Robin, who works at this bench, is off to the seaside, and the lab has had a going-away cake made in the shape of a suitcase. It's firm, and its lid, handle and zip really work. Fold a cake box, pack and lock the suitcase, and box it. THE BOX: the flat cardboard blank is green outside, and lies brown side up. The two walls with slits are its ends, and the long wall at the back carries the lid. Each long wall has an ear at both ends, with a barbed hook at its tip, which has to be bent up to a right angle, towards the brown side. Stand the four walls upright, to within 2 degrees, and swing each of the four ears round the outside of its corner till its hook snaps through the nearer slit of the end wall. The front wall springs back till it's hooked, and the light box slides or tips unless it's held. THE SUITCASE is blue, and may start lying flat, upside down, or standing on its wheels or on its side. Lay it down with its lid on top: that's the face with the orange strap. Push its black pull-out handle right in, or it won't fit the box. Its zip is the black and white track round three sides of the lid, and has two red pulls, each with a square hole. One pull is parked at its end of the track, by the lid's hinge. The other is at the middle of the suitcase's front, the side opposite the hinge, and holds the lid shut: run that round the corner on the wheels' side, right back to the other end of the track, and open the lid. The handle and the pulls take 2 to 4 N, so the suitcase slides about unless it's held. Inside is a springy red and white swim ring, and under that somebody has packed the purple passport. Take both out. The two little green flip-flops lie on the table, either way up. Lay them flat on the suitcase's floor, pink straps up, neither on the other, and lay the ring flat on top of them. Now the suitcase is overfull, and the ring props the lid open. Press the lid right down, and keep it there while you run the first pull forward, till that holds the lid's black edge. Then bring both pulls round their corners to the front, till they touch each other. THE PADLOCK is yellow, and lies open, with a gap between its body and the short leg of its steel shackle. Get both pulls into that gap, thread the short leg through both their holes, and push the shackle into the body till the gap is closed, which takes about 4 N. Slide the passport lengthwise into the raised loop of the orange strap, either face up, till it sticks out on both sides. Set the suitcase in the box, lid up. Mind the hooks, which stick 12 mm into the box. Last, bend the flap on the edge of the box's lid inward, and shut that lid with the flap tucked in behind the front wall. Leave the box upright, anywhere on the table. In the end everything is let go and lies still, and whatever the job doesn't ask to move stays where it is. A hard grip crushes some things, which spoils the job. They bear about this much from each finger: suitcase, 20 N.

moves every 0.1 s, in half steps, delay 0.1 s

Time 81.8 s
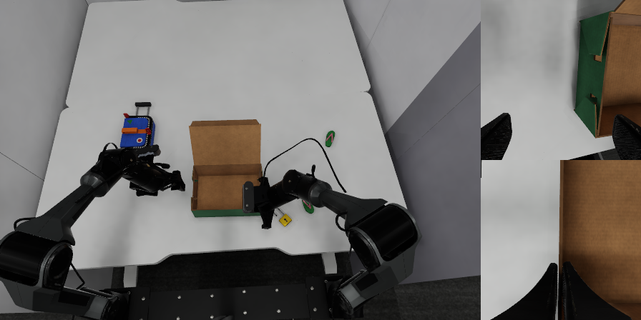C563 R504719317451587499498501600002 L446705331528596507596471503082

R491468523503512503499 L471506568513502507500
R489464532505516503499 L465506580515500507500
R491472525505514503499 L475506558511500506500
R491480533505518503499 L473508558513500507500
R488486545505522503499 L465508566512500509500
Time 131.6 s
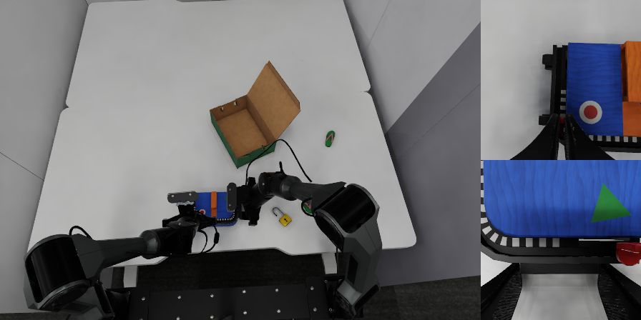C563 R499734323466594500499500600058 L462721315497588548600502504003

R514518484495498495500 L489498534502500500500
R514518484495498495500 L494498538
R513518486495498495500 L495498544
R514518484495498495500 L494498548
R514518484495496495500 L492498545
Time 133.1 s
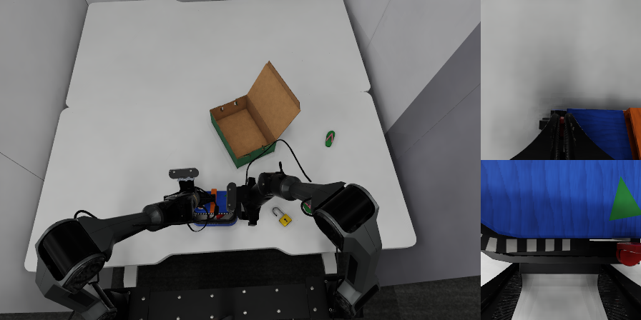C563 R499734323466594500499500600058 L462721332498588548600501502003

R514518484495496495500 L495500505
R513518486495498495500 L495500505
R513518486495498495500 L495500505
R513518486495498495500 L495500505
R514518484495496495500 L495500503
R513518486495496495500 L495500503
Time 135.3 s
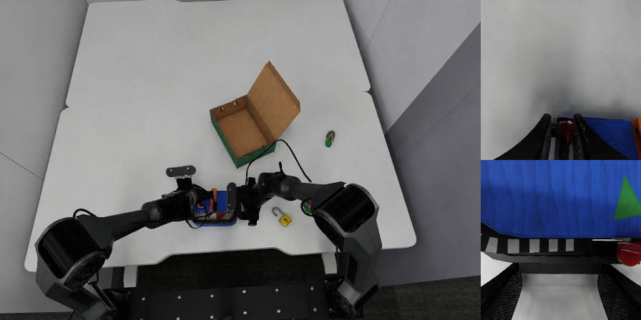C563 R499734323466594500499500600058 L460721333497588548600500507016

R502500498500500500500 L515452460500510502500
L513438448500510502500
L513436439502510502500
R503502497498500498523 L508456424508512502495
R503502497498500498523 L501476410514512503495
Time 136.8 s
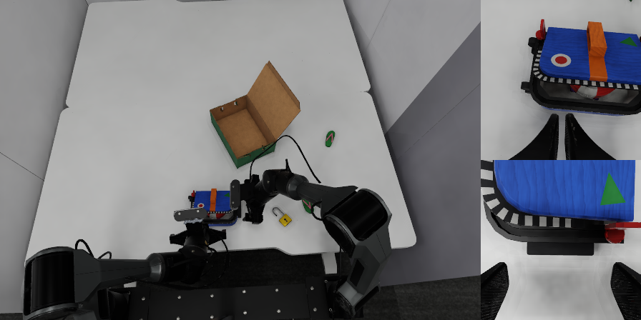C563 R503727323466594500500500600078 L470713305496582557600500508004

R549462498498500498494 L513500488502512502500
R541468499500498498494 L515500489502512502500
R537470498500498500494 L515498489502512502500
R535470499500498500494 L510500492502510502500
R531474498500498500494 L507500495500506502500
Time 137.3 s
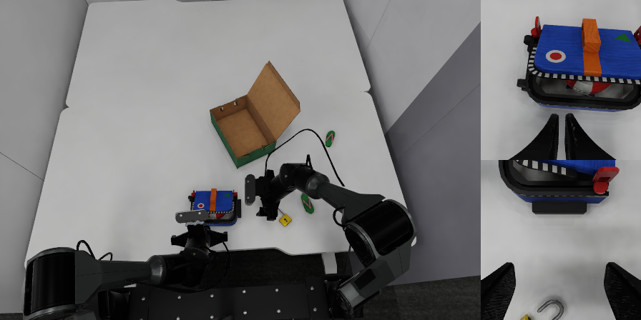C563 R512720323466594500501500600067 L471713304497582558600500506004

R525478497500498500495 L503500497
R521482498
R519484498
R519484498
R519484498
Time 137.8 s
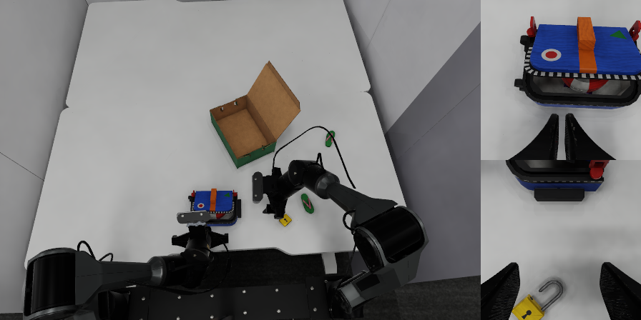C563 R517717323466594500501500600061 L471713304498581558600501503004

R516484499
R513488499
R509492498
R504494499
R504494499
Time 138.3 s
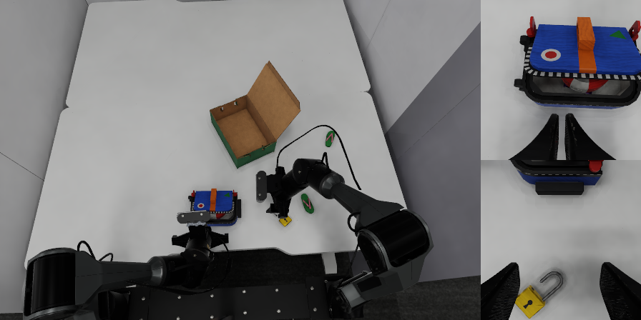C563 R519715323466594500500500600061 L472713304498581558600501503004

R504494499
R504494499
R502496498
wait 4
L506516520
L510534539
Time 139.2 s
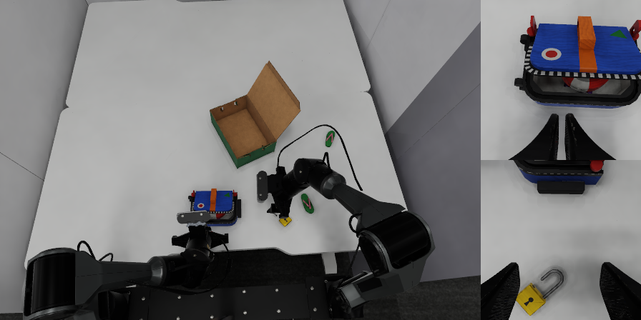C563 R519715323466594500500500600061 L472713304498582558600501503004

L509538553
L506534559
L504526556
L505522554
L505490546
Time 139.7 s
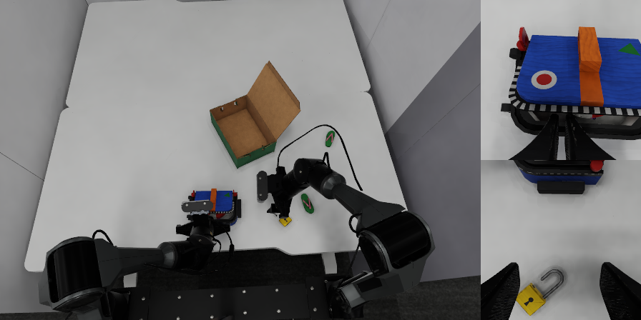C563 R519715323466594500500500600061 L472720313497582557600501504004

L504460540
L501444543
L498440549
L494448558
L493456564
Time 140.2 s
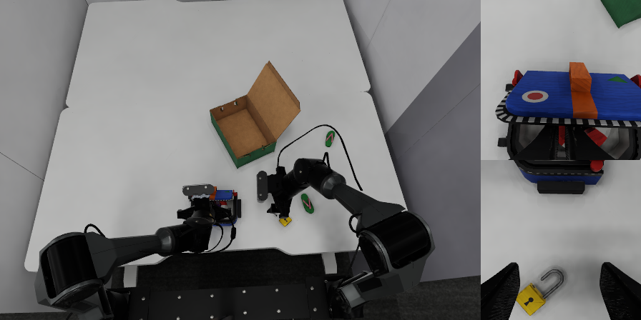C563 R519715323466594500500500600061 L473713322498582557600500502004

L491468570502500500500
L491480572
L494494566
L498504557
L500510549
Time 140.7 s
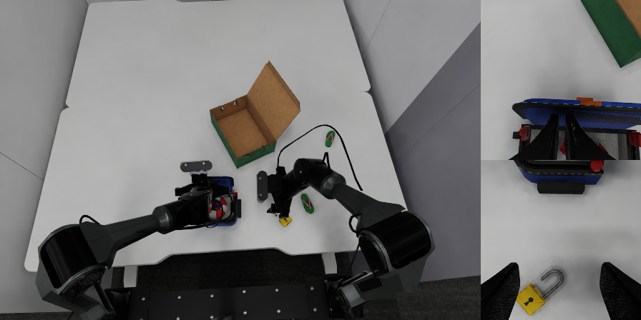C563 R519715323466594500500500600061 L471707336497581558600502504004

L503512546
L504508531
L503504517
L503496478500502498540
L505490446500502498540
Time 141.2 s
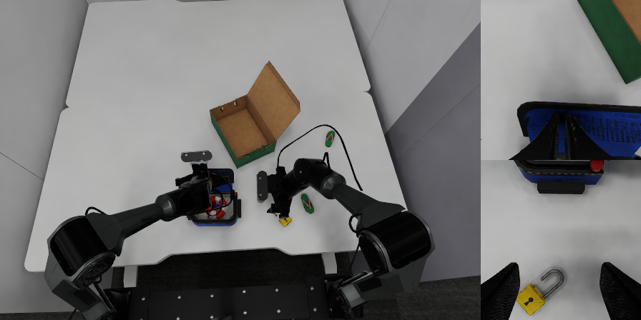C563 R519715323466594500500500600061 L471709343496582558600502504011

L505488438500500498540
L510492435486500497540
L510498435474498499537
L506502450478500499519
L510500453478500499505
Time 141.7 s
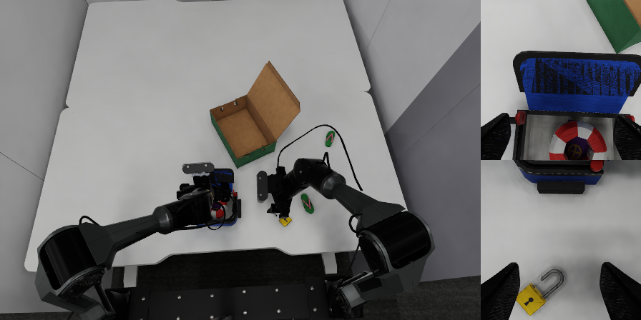C563 R519715323466594500500500600061 L473708332498585553600501503083

L511498457478500497500
L513496456478500497500
L511496470484500499500
L510496473488500499500
L507496477488500498500
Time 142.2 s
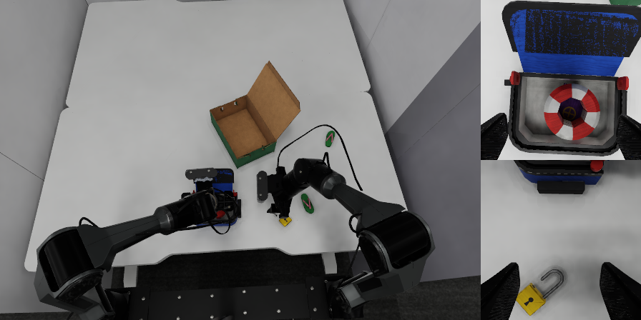C563 R519715323466594500500500600061 L475709323498592538600501503088

L507498477488500498500
L507498479490500498500
L506498481490500498500
L508498481492502498500
L508498481490502498500
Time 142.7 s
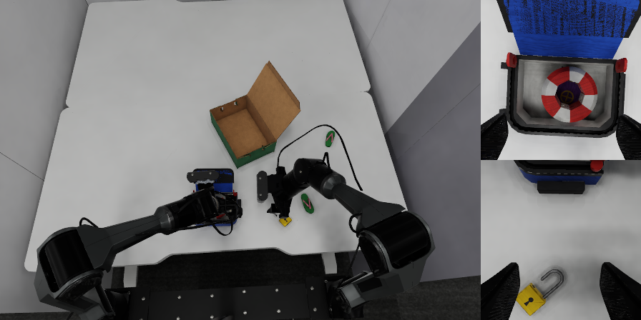C563 R519715323466594500500500600061 L477709318498595531600501503088

L507498485492500498500
L504496493
L501498496
hold
hold
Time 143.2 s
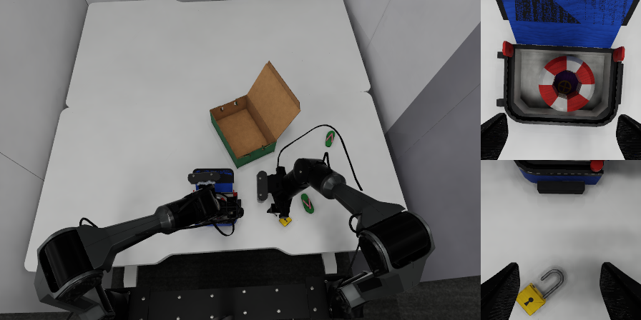C563 R519715323466594500500500600061 L477708316499596527600500503088

L504524517500502500500
L507548534500504500500
L507552536
L509554537502504498500
L507548532
L507538526505504497500
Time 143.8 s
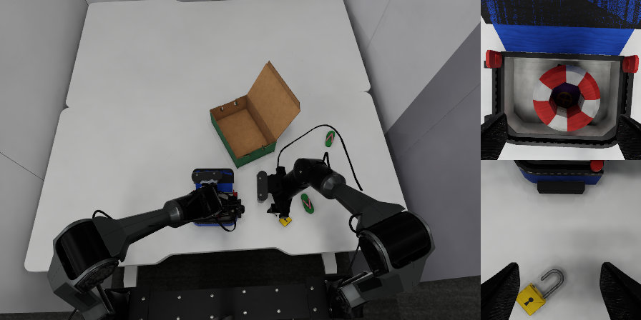C563 R519715323466594500500500600061 L478717320498597525600502502088

L504536519
L499534512
L496534507
L494526507
L494522507
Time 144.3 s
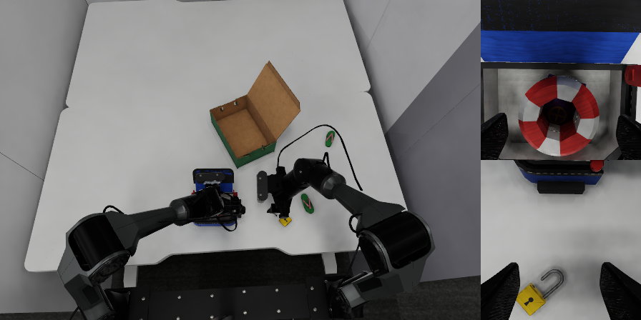C563 R519715323466594500500500600061 L479723322500597526600501500088

L495522505
L495524505
L495524505
L493524505
L493520505
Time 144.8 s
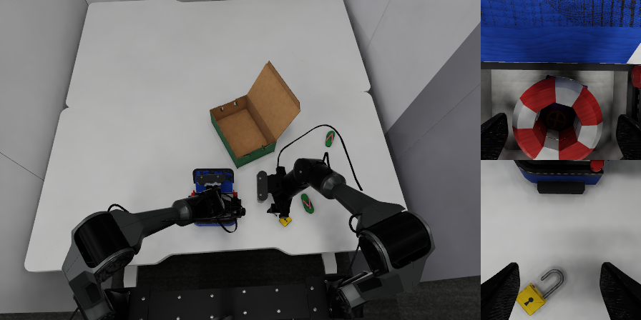C563 R519715323466594500500500600061 L479727322500596526600501500088

L495514505500500500495
L495510505500500500495
L495508503502500500494
L497506503502500500494
L497506503500500500494
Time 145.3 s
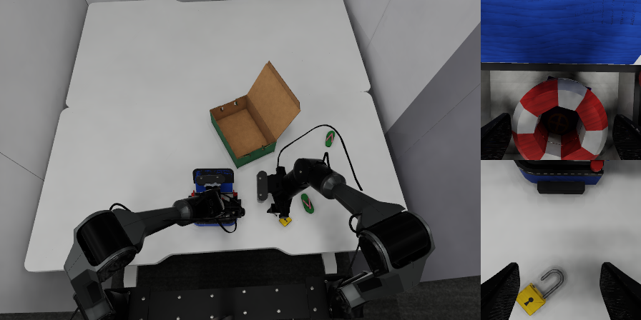C563 R519715323466594500500500600061 L479728322499596526600501500081

L495506503500500500494
L496504501500500500494
L498502500500500500494
L498500500500500502494
L500500502500500500494
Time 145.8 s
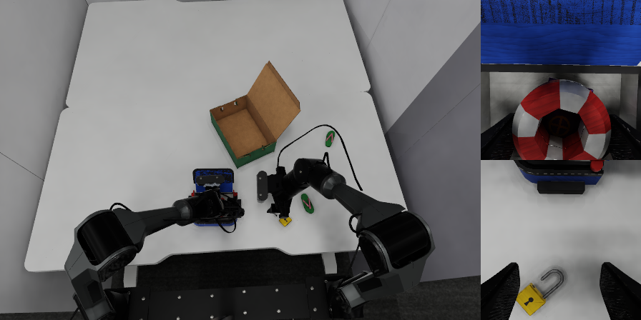C563 R519715323466594500500500600061 L479729322499596526600501500070

L500500502500500500495
L500500500500500500495
L500500500500502500507
hold
hold
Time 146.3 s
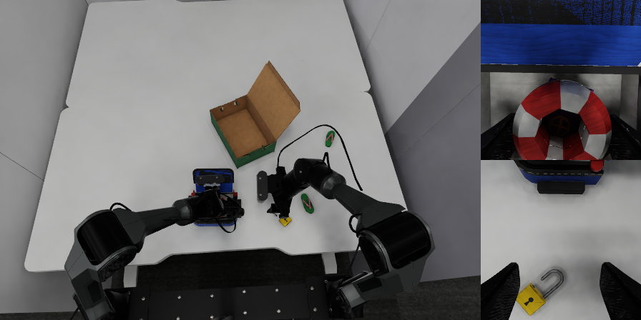C563 R519715323466594500500500600061 L479729322499596526600501500070

hold
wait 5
L500470500
L500440498
L500438498
L500422500
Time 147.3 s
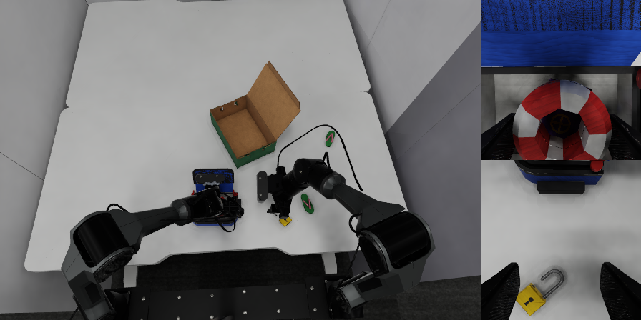C563 R519715323466594500500500600061 L478725323500596527600501498070

L500414500
L500426498
L472450498
L441470498
L431482496
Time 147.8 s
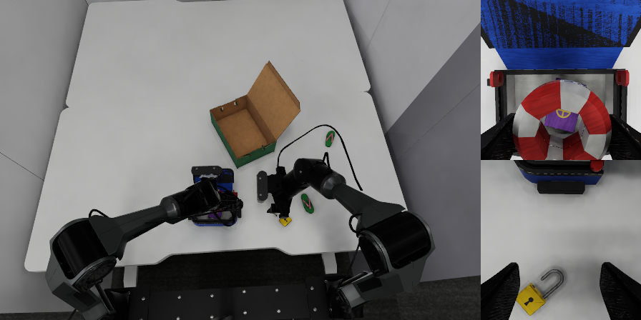C563 R519715323466594500500500600061 L476713323500596527600501498070

R492500500495508497500 L425488496
R482500500491518494500 L425490498500498498500
R475500501488526491500 L424490500
R470502498486528491500 L422490500
R470504496486528491500 L422490500
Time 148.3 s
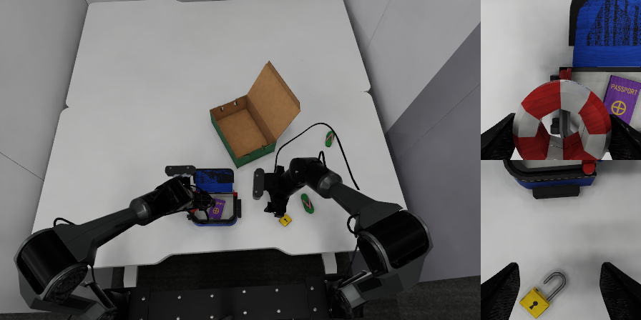C563 R518714323468595500507503600061 L460712322497597526600503499070

R470506496486528491500 L422490500
R470506498488530489500 L422498500
R468506497488532489500 L422502502
R470504498488530489500 L438504501
R472506498490528490500 L467530503
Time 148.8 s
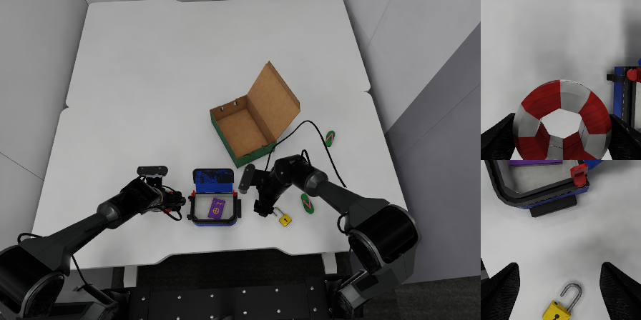C563 R511714323474597498531510595061 L440713322498597525600503499070

R470506498492528490500 L491554504
R470506496492528490500 L501568504
R466506495492534488500 L503574505
R462504496493540486500 L503574505
R456504495495544487500 L503554507
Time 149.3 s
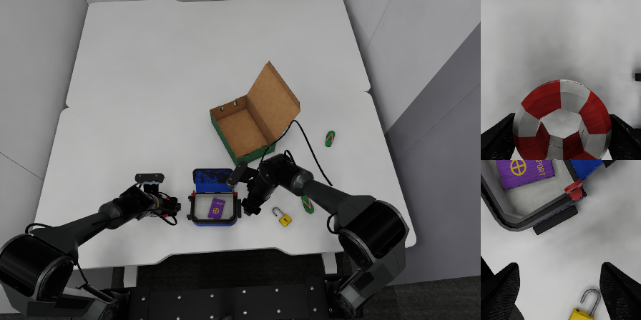C563 R506714322479598498548512587061 L437724322499597525600501498070

R456504495495546487500 L503536505
R457506493497548487500 L503516507502496498521
R457504493499548487500 L503506505502496498521
R455504492502548488500 L502500502502498500511
R455504492504546491500
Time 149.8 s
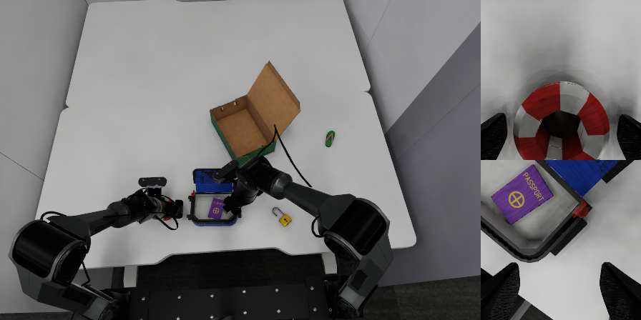C563 R498714321488599500574509566061 L437731322500596526600501499089

R457504491504544493500 L500470500
R459502491504544493500 L500442498
R469502493503532495500 L500438498
R469504493505530495500 L502432498
R471504492505528495500 L503432497
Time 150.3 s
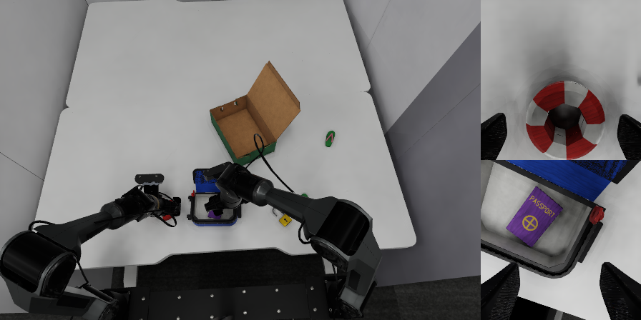C563 R489713319494600506591503540061 L437726323499596527600502499090

R471504492505528497500 L506432499
R479504493505520497500 L506450499
R475504493505524497500 L507470497
R471502492507526497500 L507484497
R469502491506528499500 L506488499
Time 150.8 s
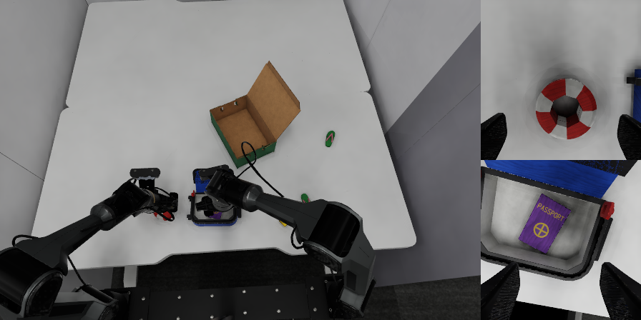C563 R484713318497599511597501523061 L436716323498596527600502499090

R477504493504518499500 L506490499
R481504494504516499500 L506490499
R483504494504514499500 L506490501
R481504494504516499500 L506492501
R479504493504518499500 L504494501
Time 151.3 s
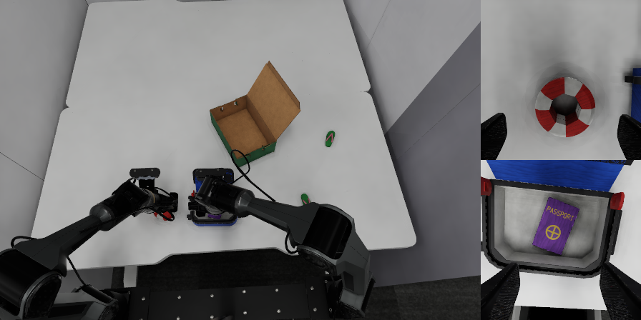C563 R480712317498599514599500510061 L436715322498596527600502499090

R479504493506518499500 L502496500
R483504494504512499500
R489504496502506498500
R493506496
R495506497
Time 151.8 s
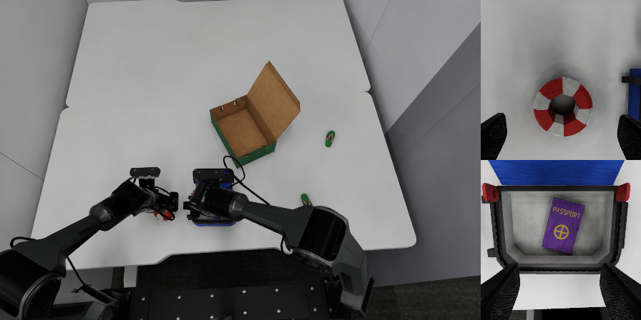C563 R477712316499599517600501499061 L437714322499596527600501500090

R494506499
R494506499
R496504499
hold
hold
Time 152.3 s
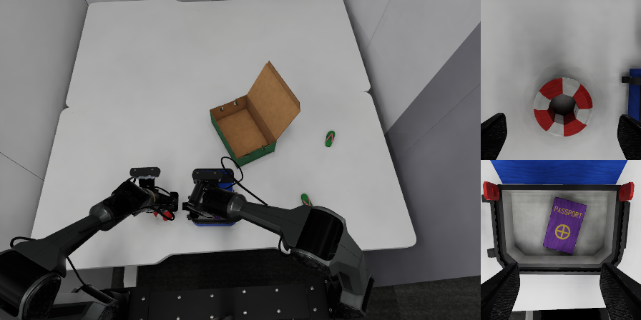C563 R477713316500599517600500500061 L437714322499596527600501500090

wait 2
R502528511498512500500
R504554519498524502500
R504550519498522502500
R505550524497522503500
R505550526497522503500
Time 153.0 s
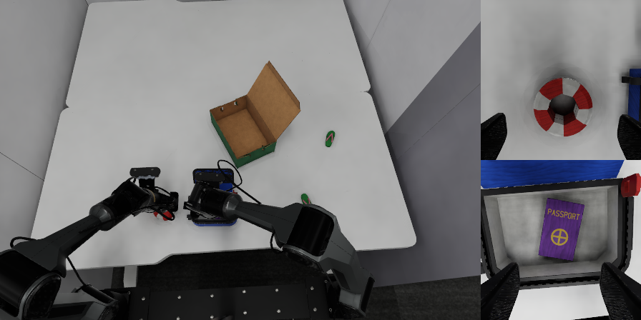C563 R477719317503599515600498491061 L437714323499596527600501500090

R505550524498522502500
R504540519498518502500
R501530516499514504500
R499524516501512506500
R497522516501510506500
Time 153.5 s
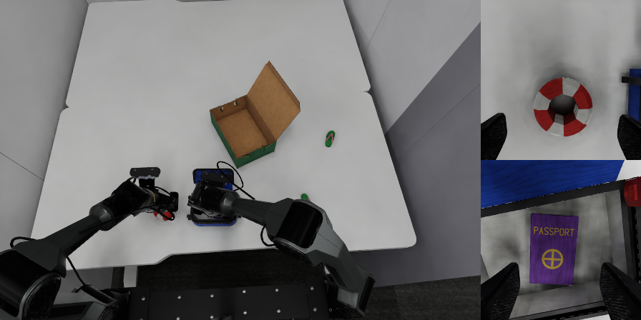C563 R479728320506599513598497479061 L437714323499596527600501500090

R499520514499508504500
R501520513499508504500
R499518512499506504500
R498516512501504504500
R498516510
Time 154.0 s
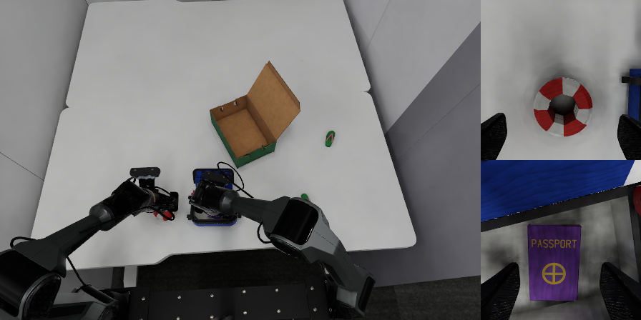C563 R479731321506599513597497475061 L437714323499596527600501500090

R498510508501502504495
R500506508501502504495
R501504506502502502492
R503504507500502502492
R503504507500502502492
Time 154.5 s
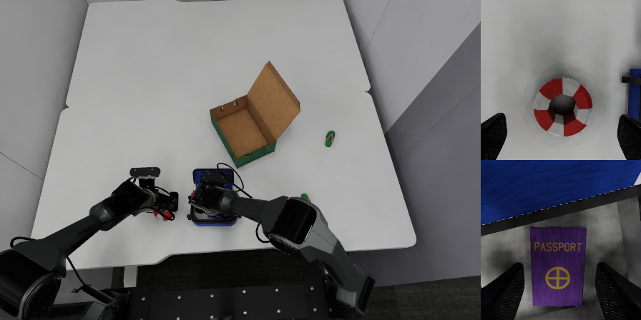C563 R478733321505599513597498475052 L437714323499596527600501500090

R503504505500502502494
R501504504
hold
hold
hold
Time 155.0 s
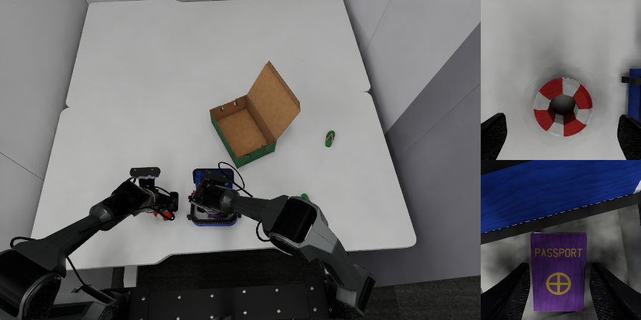C563 R478733323504599513597499474045 L437714323499596527600501500090

R502502498500500500495
R500500498500500500495
R500500498500500500494
hold
hold
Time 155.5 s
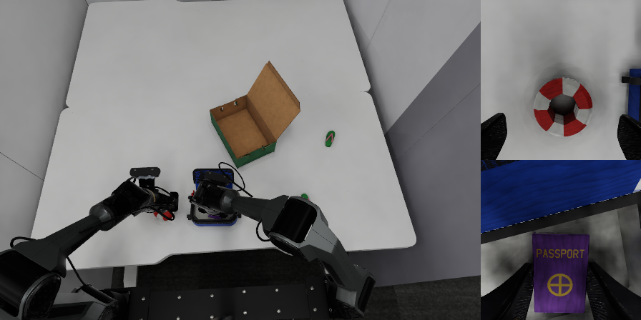C563 R478733322505599513597499474040 L437714323499596527600501500090

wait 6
R501466494
R502432490
R501404488
R497388485
R504400491500492502500
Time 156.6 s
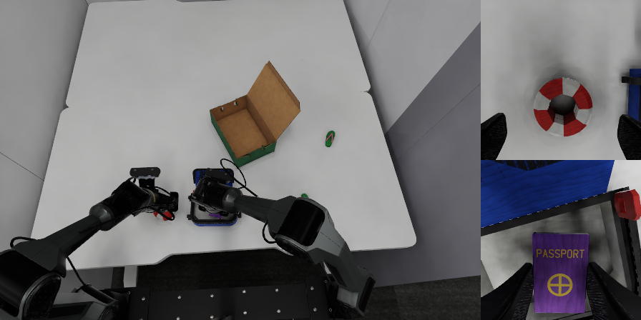C563 R479725322505599513596499473040 L437714323499596527600501500090

R515418497500484502500
R535450509500470500500
R549472521500460500500
R563488530500454500500
R562494534502452502500
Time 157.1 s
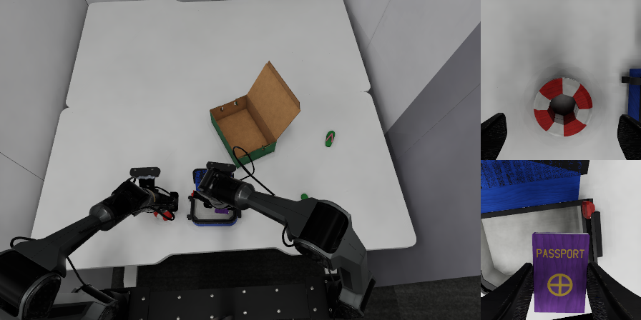C563 R486714322504599512599497489040 L437714323499596527600501500090

R556492534503450505500
R554490536505450505500
R554490536505450505500
R554490536503452503500
R556492536503452503500
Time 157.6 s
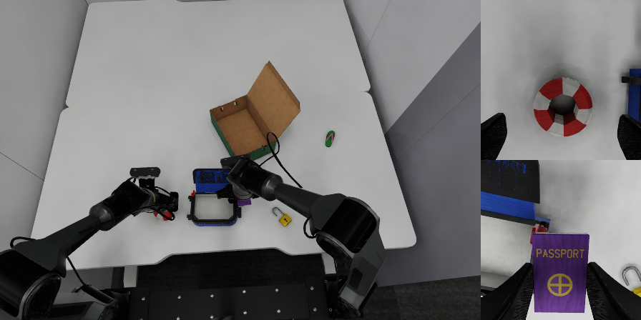C563 R500714327500599512597498523040 L437714323499596527600501500090

R556492536503452505500
R556490536505450505500
R556490536505450505500
R556490536505450503500
R556490536505450503500
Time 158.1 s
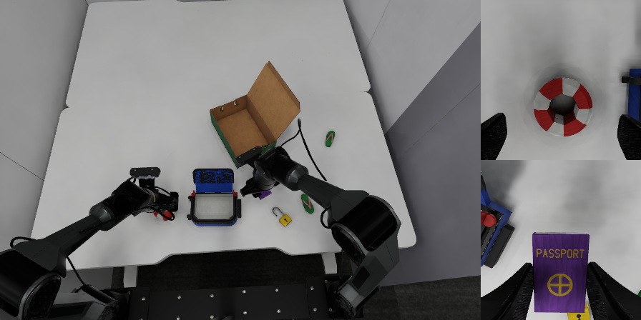C563 R514715334495599510584499554040 L437714323499596527600501500090

R556490536505450503500
R556492536503452503500
R550506533503456503500
R545520530503462503500
R524548520503474503500
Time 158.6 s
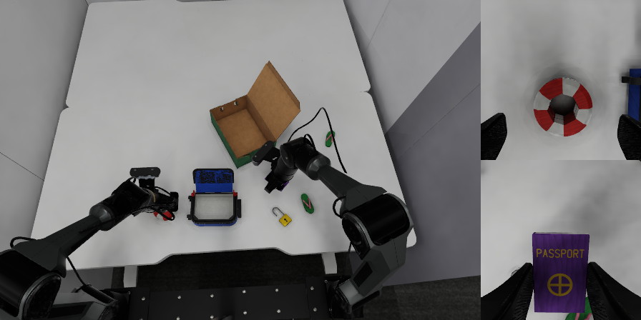C563 R526715339491599508565500576040 L437714323499596527600501500090

R510572512503486503500
R498582508503496503500
R498574510
R498564512
R498544512
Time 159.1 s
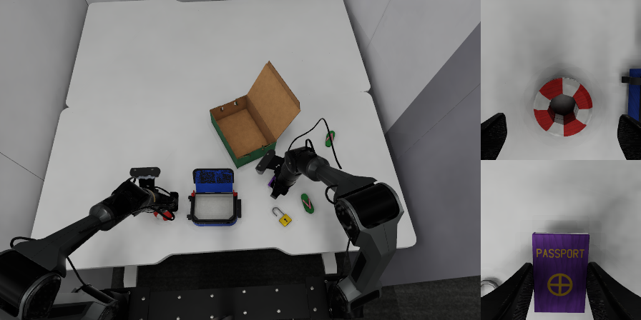C563 R529729340489599507556500583040 L437714323499596527600501500090

R498530512
R498514510502500500519
R498506508502500500519
R498502508502500500511
R498502508
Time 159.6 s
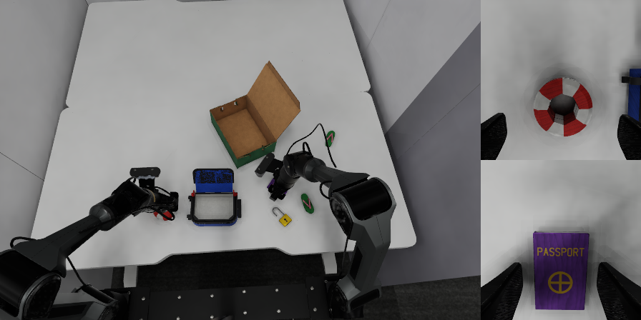C563 R529734341489599508556500583057 L437714323499596527600501500090

R498502508
R498502508
R498500508
R499498506
R499498506
